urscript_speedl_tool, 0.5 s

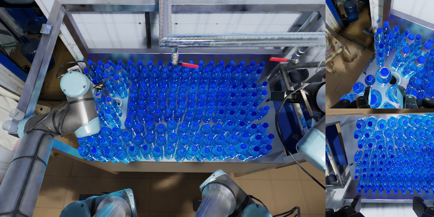R 385 546 283, 3 88 48, -100 2 4, 88. L -322 753 410, -21 90 39, 88 0 47, 48. Camera 1064, -1 91 41, 100 1 0

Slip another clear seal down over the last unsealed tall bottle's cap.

speedl(in_tool([0.000, 0.000, 0.000, 0.00, 0.00, 0.00]), a=5) # right
rq_move(0) # right
speedl(in_tool([0.143, -0.083, -0.204, -0.29, -0.01, 0.60]), a=5) # left
rq_move(118) # left
